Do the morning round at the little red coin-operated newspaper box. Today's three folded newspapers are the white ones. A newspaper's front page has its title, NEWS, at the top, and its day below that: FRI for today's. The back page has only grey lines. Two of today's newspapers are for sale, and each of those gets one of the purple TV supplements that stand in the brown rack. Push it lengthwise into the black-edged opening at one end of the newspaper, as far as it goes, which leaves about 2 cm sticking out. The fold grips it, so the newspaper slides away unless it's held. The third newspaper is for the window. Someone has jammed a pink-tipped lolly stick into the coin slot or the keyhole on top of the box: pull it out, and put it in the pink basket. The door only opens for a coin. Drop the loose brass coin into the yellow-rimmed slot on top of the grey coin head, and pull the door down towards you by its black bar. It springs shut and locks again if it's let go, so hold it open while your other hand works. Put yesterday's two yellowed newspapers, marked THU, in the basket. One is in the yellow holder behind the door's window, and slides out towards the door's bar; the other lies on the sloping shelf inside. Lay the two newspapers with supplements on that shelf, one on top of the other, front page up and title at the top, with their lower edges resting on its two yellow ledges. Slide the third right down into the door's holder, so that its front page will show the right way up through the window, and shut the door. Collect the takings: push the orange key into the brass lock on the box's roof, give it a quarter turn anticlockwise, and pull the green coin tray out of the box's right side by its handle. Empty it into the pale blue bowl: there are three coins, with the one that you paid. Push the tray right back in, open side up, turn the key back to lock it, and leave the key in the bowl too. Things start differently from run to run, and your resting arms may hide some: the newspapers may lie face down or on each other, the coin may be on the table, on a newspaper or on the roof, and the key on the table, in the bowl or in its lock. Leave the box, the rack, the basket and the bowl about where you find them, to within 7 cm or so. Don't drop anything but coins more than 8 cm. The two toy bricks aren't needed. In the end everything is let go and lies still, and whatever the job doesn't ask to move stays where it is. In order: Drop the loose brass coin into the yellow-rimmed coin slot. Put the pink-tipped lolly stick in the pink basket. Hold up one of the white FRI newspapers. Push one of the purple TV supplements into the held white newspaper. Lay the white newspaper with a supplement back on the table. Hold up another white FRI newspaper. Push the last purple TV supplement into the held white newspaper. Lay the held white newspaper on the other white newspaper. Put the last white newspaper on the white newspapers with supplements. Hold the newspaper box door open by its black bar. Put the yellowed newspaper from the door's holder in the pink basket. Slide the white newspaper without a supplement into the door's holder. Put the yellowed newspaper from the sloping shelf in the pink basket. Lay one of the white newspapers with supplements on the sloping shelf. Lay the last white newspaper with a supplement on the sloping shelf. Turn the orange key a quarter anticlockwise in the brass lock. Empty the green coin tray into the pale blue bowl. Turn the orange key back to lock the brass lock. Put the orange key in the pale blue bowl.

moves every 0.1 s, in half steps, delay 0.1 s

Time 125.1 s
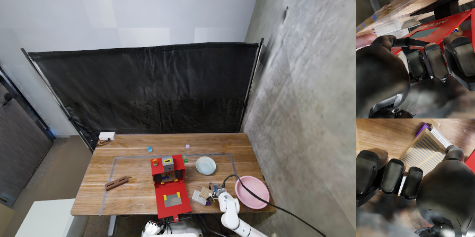C546 R557794356467594500458485410065e620746263 L484820322563553556493431573013e420763211

R574512495502520499490 L497496507
R576510499503518498490 L497496507
R576512499503516498490 L497496507
R575512501503516498490 L497496507
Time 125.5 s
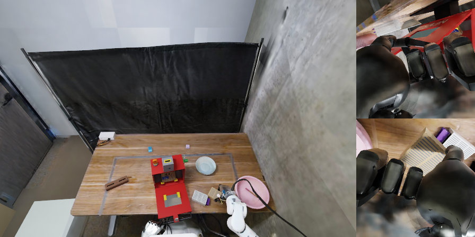C546 R571796355468594505448487416065e617748250 L484820322563553556493431573013e420763211

R575514501502516499490 L497496507
R574514502502514499490 L497496507
R576512506503514498490 L497496507
R576512506503512498490 L497496507
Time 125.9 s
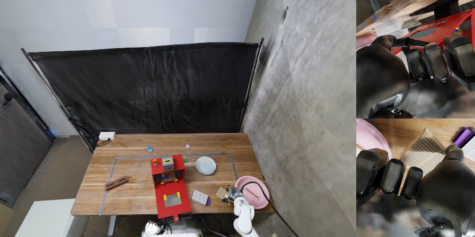C546 R587799356469595510439489421065e613750240 L484820322563553556493431573013e420763211

R575512509503510498490 L497496507
R576512510503510498490 L497496507
R575512513503510498490 L497496507
R575512513502510496490 L497496507
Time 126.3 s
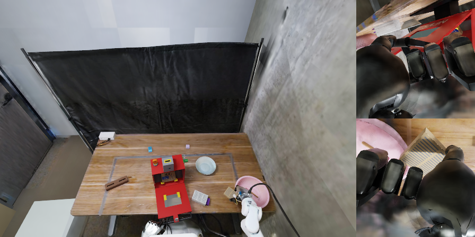C546 R599802357471595513435491424065e611751236 L484820322563553556493431573013e420763211

R575510516502508496490 L497496507
R572508520503508498490 L497496507
R575508520503508498490 L497496507
R573506521503506498490 L497496507
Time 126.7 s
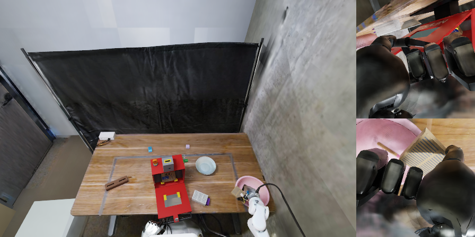C546 R613804360473595516431493428065e611752236 L484820322563553556493431573013e420763211

R573506524503506498490 L497496507
R572506527502506496490 L497496507
R570506528502504496490 L497496507
R565518526 L497496507
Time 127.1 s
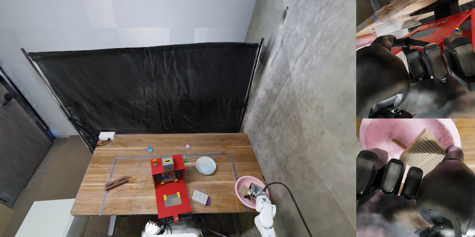C546 R627807364475595517429494430065e612752240 L484820322563553556493431573013e420763211

R561530524503504498490 L497496507
R541550515 L497496507
R517564506 L497496507
R503546501 L497496507
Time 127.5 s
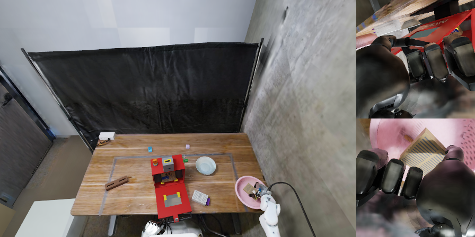C546 R637814368477595520428497431065e612754243 L484820322563553556493431573013e420763211

R500540500 L497496507
R500538504 L497496507
R498544501 L497496507
R497530499 L497496507
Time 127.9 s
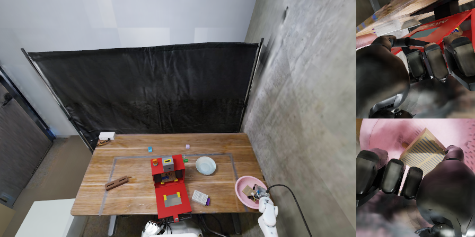C546 R637822368477595519428497431065e611756244 L484820322563553556493431573013e420763211

R498522501 L497496507
R499520503 L497496507
R499520503 L497496507
R498518501 L497496507
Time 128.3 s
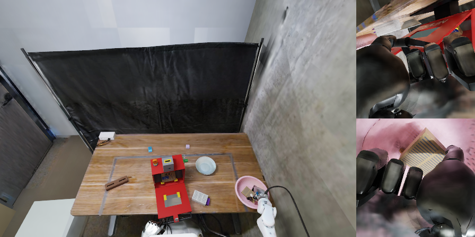C546 R637827368477595519428496431065e610757245 L484820322563553556493431573013e420763211

R498516501 L497496507
R498516501 L497496507
R499516503 L497496507
R499512503 L497496507
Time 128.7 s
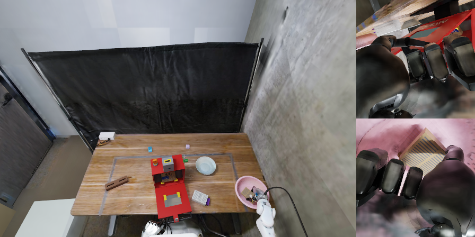C546 R637830368477595519428496431065e610758245 L484820322563553556493431573013e420763211

R499504503 L497496507
L497496507
L497496507
L497496507
L497496507
L497496507
L497496507
L497496507
L497496507
L497496507
L497496507
L497496507
L497496507
R500500500500500500527 L497496507
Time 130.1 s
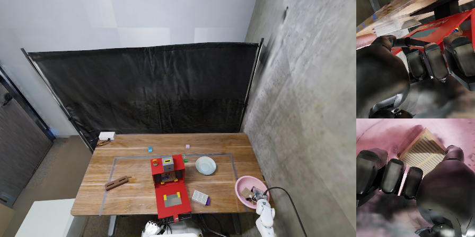C546 R637831369477595519428496431065e610758245 L484820322563553556493431573013e420763211

R500500500500500500527 L497496507
R500500500500500500520 L497496507
L497496507
L497496507
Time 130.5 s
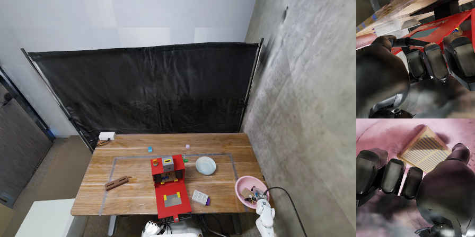C546 R637831369477595520428497431085e610758245 L484820322563553556493431573013e420763211

L497496507
L497496507
L497496507
L497496507
R500472500 L497496507
R500444500 L497496507
R505424501 L497496507
R505422501 L497496507
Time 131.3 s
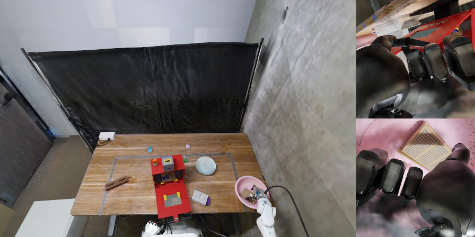C546 R636823368476595519428496431085e611756244 L484820322563553556493431573013e420763211

R503424501 L497496507
R500424500 L497496507
R479436501502498499500 L497496507
R459448501502494499500 L497496507
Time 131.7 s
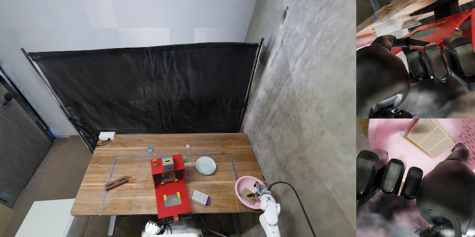C546 R636810368476595519428496431085e613753243 L484820322563553556493431573013e420763211

R441464498501492497500 L497496507
R436470499501492497500 L497496507
R429482498500490500500 L497496507
R428488497500490500500 L497496507
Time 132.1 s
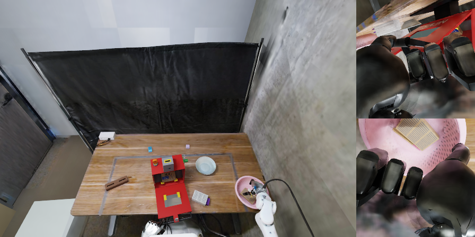C546 R624803369477595519432498427085e613752242 L484820322563553556493431573013e420763211

R429494494500490500500 L497496507
R426496493500490500500 L497496507
R425502491500490500500 L497496507
R423504492500490500500 L497496507
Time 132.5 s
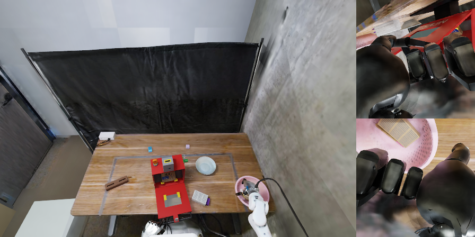C546 R609801368476595518437499422085e613752241 L484820322563553556493431573013e420763211

R425508491498490501500 L497496507
R425508491498490501500 L497496507
R425510491498490501500 L497496507
R423512492498490501500 L497496507
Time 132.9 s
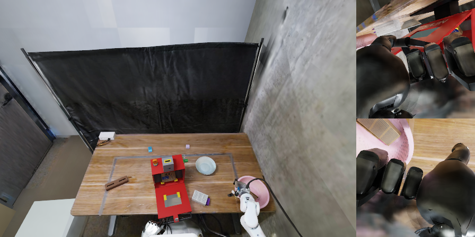C546 R596802367475595517441499419085e613752242 L484820322563553556493431573013e420763211

R423512492500490500500 L497496507
R423512492500488500500 L497496507
R423514492498488501500 L497496507
R424512494498490501500 L497496507
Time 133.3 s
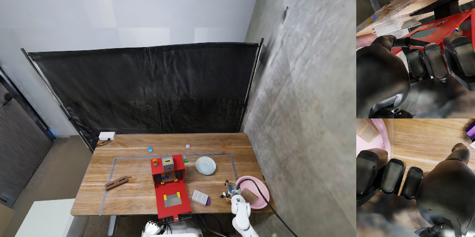C546 R582804365474595515447499415085e614752246 L484820322563553556493431573013e420763211

R424510494498490501500 L497496507
R421510493499488503500 L497496507
R422510495499488503500 L497496507
R425508496498488501500 L497496507
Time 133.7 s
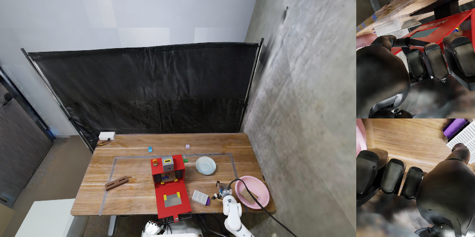C546 R566806364472595513454498411085e615753254 L484820322563553556493431573013e420763211

R431504497498488501500 L497496507
R441502498498490501500 L497496507
R451502499498492501500 L497496507
R469500500 L497496507
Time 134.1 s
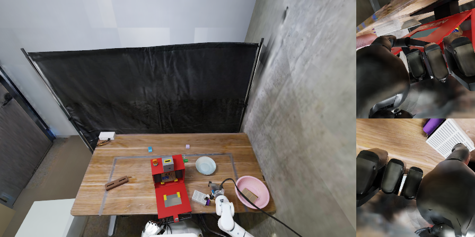C546 R555807364471595510460497408085e616755262 L484820322563553556493431573013e420763211

R477500500 L497496507
R479500501500498500500 L497496507
R476500498498496501500 L497496507
R481500500 L497496507
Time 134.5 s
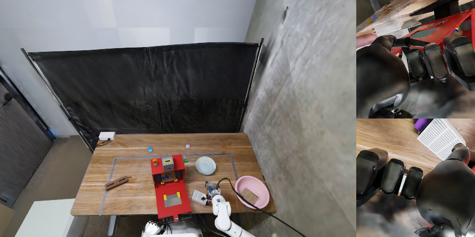C546 R551806364471595509461497408085e615756265 L484820322563553556493431573013e420763211

R484498500500496500500e490514503 L497496507
R484500500e490514499 L497496507
R486502499 L497496507
R486502499498498501500 L497496507
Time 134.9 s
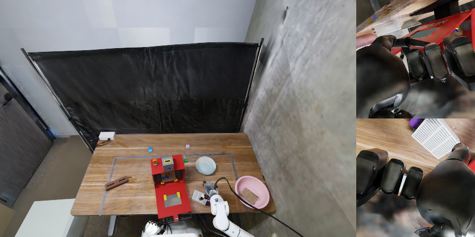C546 R547806364471595508464497407085e614758267 L484820322563553556493431573013e420763211

R493502500 L497496507
R497502499 L497496507
L497496507
L497496507
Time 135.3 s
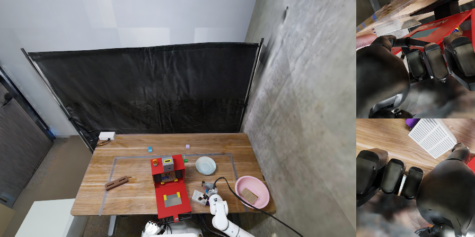C546 R546806364470595507464496407085e613759268 L484820322563553556493431573013e420763211

L497496507
L497496507
L497496507
L497496507
L497496507
L497496507
L497496507
L497496507
L497496507
R500524500 L497496507
R500548500 L497496507
R499566494 L497496507
R500566493 L497496507
R500544493 L497496507
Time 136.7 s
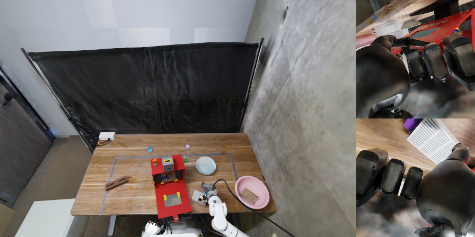C546 R546814365470595509464497407085e611761265 L484820322563553556493431573013e420763211

R500536493 L497496507
R498532497 L497496507
R497536495 L497496507
R497530495 L497496507
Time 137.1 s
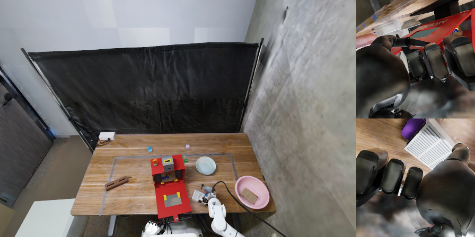C546 R546821365470595508464497407085e610763262 L484820322563553556493431573013e420763211

R498518497 L497496507
R498514497 L497496507
R498514497 L497496507
R498518497 L497496507
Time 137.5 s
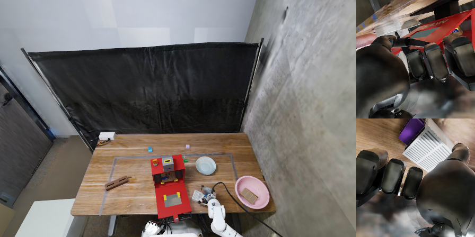C546 R546825365471595508464497407085e609764261 L484820322563553556493431573013e420763211

R498520497 L497496507
R498518497 L497496507
R498514497 L497496507
R498508497 L497496507
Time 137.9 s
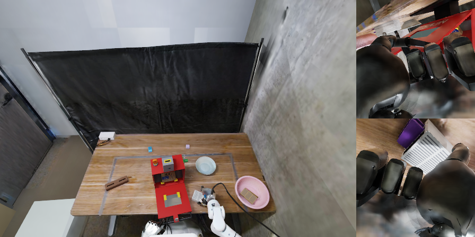C546 R546828365471595508464497407085e608764261 L484820322563553556493431573013e420763211

R498504497 L497496507
R498502497 L497496507
R498502497 L497496507
L497496507
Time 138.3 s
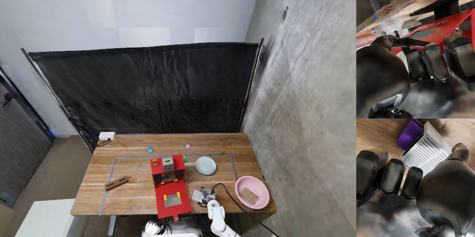C546 R546829364470595508464496407085e608764261 L484820322563553556493431573013e420763211

L497496507
L497496507
L497496507
L497496507
L497496507
L497496507
L497496507
L497496507
R500500500500500500460 L497496507
R500500500500500500460 L497496507
R500500500500500500460 L497496507
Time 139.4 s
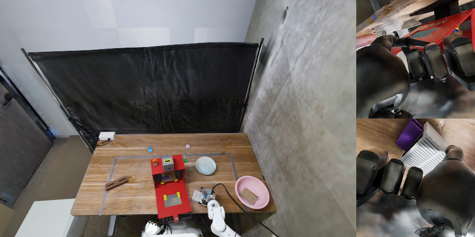C546 R546829364470595507464496407064e608764260 L484820322563553556493431573013e420763211

R500500500500500500460 L497496507
R500500500500500500460 L497496507
L497496507
L497496507
L497496507
L497496507
R500472500 L497496507
R500444500 L497496507
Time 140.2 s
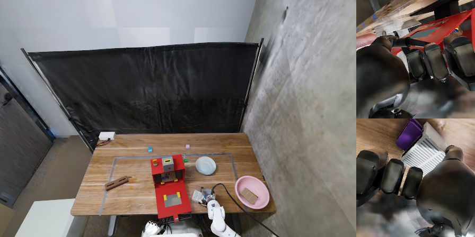C546 R546828364470595507464495407064e608764261 L484820322563553556493431573013e420763211

R499426505 L497496507
R497424507505498501490 L497496507
R480434493508488509490 L497496507
R468444482509480515490 L497496507
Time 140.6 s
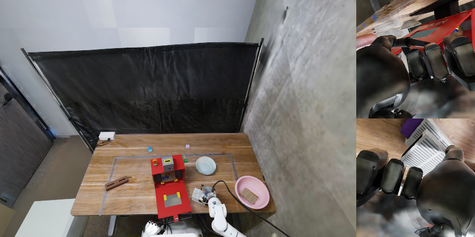C546 R543814363467594507468496405064e612760261 L484820322563553556493431573013e420763211

R466452474508476516490 L497496507
R468454475507476515490 L497496507
R464458479503476510490 L497496507
R461462481500476507490 L497496507
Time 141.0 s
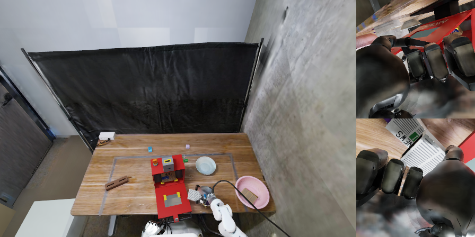C546 R535806358456590504485497401064e614755254 L484820322563553556493431573013e420763211

R450466483498476504490 L497496507
R448470487497476502490 L497496507
R439476488495476499490 L497496507
R436482487494476494490 L497496507
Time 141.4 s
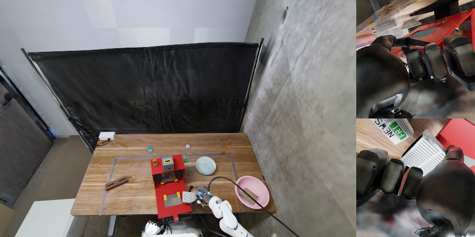C546 R525801354454589493502493400064e615754259 L484820322563553556493431573013e420763211

R431486486494478490490 L497496507
R431492486493480488490 L497496507
R426496486493480488490 L497496507
R425498484493480488490 L497496507
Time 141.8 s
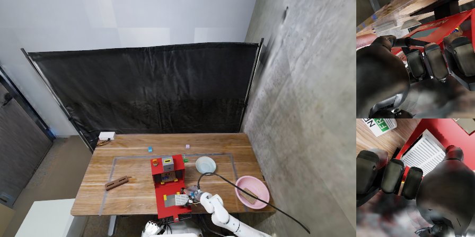C546 R513799350463591482515486402064e614757278 L484820322563553556493431573013e420763211

R450498490497488495490 L497496507
R457506491497490495490 L497496507
R463516492497492490490 L497496507
R456514489496490493490 L497496507
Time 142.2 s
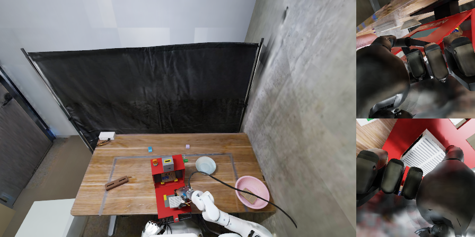C546 R504800348471593476522482404064e607762291 L484820322563553556493431573013e420763211

R473508493498494497490e484498540 L497496507
R490514499e503486524 L497496507
R499520503 L497496507
R501522497 L497496507
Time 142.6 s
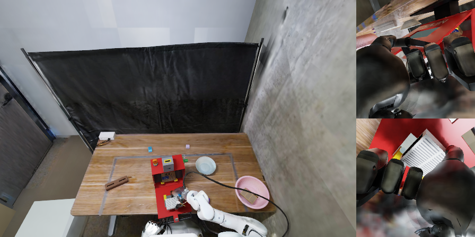C546 R499803347474593474525481405064e603763297 L484820322563553556493431573013e420763211

R501520497 L497496507
R501520497 L497496507
R499518498e504492507 L497496507
R499518498e505492509 L497496507
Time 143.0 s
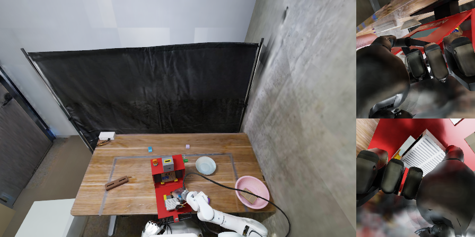C546 R499806347474593474525481405064e604763296 L484820322563553556493431573013e420763211

R500516500 L497496507
R502510499 L497496507
R502504499 L497496507
L497496507
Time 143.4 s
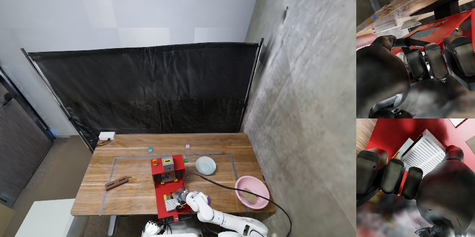C546 R499808347474593474525481405064e604763297 L484820322563553556493431573013e420763211

L497496507
L497496507
L497496507
L497496507
L497496507
L497496507
L497496507
L497496507
L497496507
L497496507
R500520504 L497496507
R498538508502502499490 L497496507
R498534513 L497496507
R492518519 L497496507
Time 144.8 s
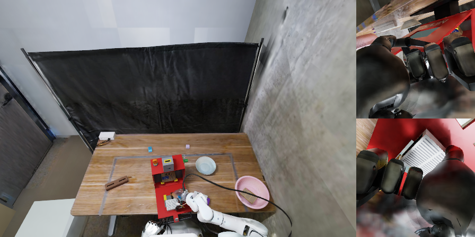C546 R499812348474593475524481405064e604763296 L484820322563554556493432573013e420763211

R492506526 L497494507
R496506528 L497494507
R497506525 L497492507
R497506523 L497492507
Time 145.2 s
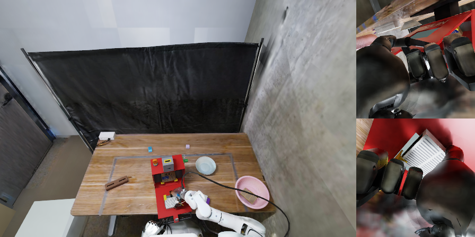C546 R497814352474593475524481405064e602764298 L484821322563554556493432573013e420763211

R499504517 L497492507
R500504516 L498492504
R499504517 L498494504
R499506517 L499494505
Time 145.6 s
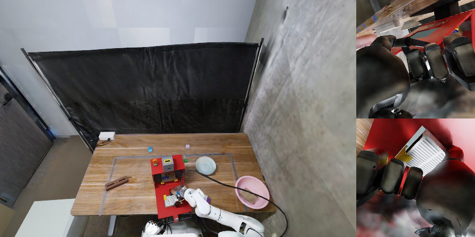C546 R497814355474593475524481405064e601765300 L484820322563554556493432573013e420763211

R500504512 L499494505
R501504506 L496494505
R502504503 L496494505
R502502503 L499494505
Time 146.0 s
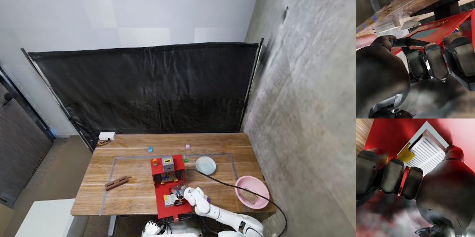C546 R497815357474593475524481405064e600765300 L484820322563554556493432573013e420763211

R502502503 L499494505
R501504502 L498494504
R501504502 L498494504
R502502503 L499494505
R502502503 L499494505
R502504503 L498494504
R501504502 L498494504
R501504502 L498494504
R502502503 L499494505
R502502503 L499494505
R502504503500500500527 L498494504
R501504502500500500527 L498494504
R501502502500502500520 L498494504
R500500500 L498496504
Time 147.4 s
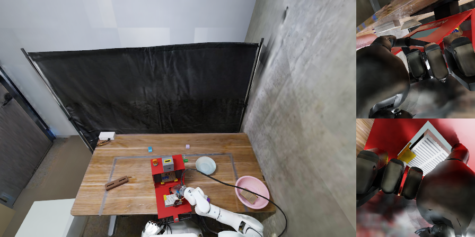C546 R497815357474593475524481405084e600765301 L484820322563554556493431573013e420763211

L499496505
L498496504
L498496504
L498496504
L498496504
R500474500 L499496505
R500446500 L499496505
R502428499507500500500 L498496504
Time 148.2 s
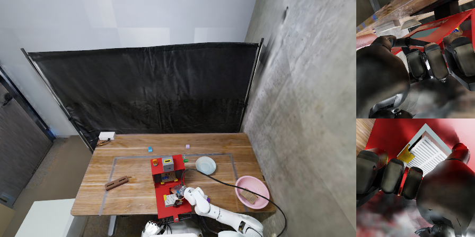C546 R497813356474593473523479405085e600764301 L484820322563554556493431572013e420763211

R504426495511500503500 L498496504
R512452488522498501500 L498496504
R517472494533500501500 L498496504
R513496487534500503500 L499496505
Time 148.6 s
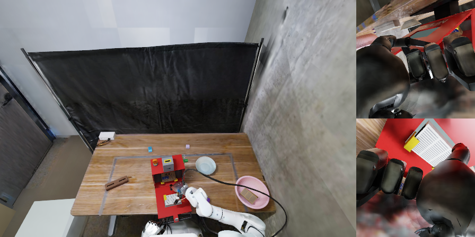C546 R499800357473596487523493403085e603762301 L484820322563554556493431572013e420763211

R507506489532498502500 L498496504
R503512501531498500500e519498458 L498496504
R498512513532500502500 L499496505
R494518525532500502500 L498496504
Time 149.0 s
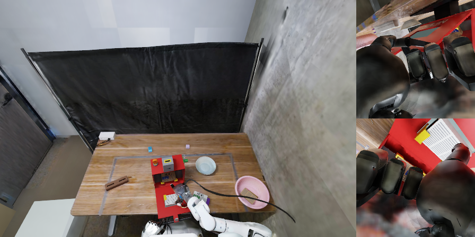C546 R500798359471595513523520405085e608761291 L484820322563554556493431572013e420763211

R492524530532500502500 L498496504
R488526542532500502500 L498496504
R483528550532502502500 L498496504
R482524555530502503500 L499496505
